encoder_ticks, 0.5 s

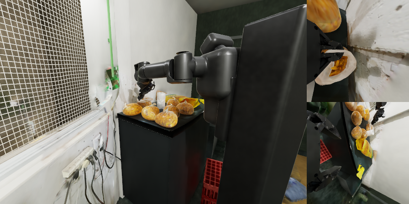R joints 25 -22 -74 -152 -6 72 88, 267 -442 255, 77 29 -57, 36 -93 1, 103. L joints 92 143 82 -59 133 10 50, 729 339 108, 61 26 -75, 53 -84 13, 10. Camera -599 519 416, 94 -23 -25, -24 -97 0
2332,1797,1201,315,1984,2869,3052,103,3097,3679,2981,1376,3563,2163,2622,10

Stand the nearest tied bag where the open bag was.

2332,1797,1201,315,1984,2869,3052,103,3086,3673,2984,1367,3567,2171,2631,34
